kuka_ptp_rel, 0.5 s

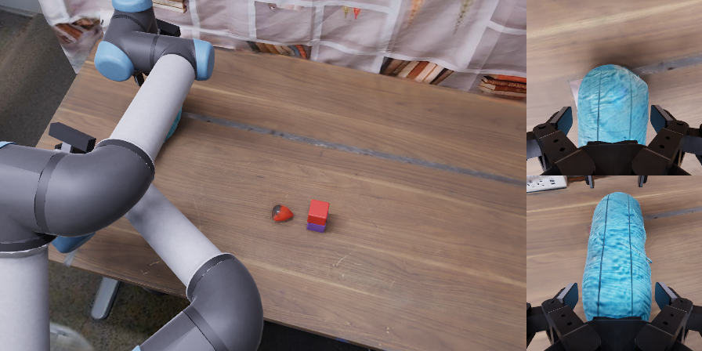R joints -125 -30 48 -129 -129 59, 538 479 121, 68 -14 -72, -20 -98 -1, 85. L joints -176 -48 66 -108 -90 15, 748 434 119, 1 0 -100, -19 -98 0, 85. Camera 25 -17 1132, 47 12 -87, 24 -97 0

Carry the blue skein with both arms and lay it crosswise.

R: PTP_REL {A1 -0.03, A2 0.72, A3 1.05, A4 -2.05, A5 0.01, A6 -0.52}
R: GRIP(44.6)
L: PTP_REL {A1 0.02, A2 0.71, A3 1.28, A4 -2.10, A5 -0.10, A6 0.35}
L: GRIP(45.0)
